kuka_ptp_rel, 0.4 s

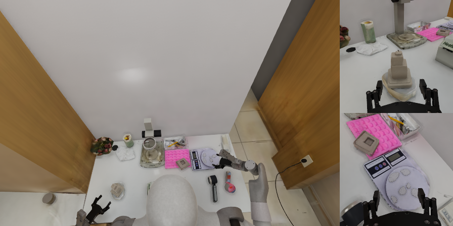R joints -13 40 22 -105 0 19 74, 399 -309 152, 49 58 -65, 84 -51 18, 71. L joints 61 37 -34 -83 -54 -33 -66, 199 436 117, 83 -52 -19, -53 -85 0, 70. Camera -52 4 1271, 62 -1 -78, -5 -100 -3

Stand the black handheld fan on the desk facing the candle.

R: PTP_REL {A1 3.45, A2 14.77, A3 -11.71, A4 6.35, A5 6.96, A6 -19.72, A7 4.77}
L: GRIP(70.6)
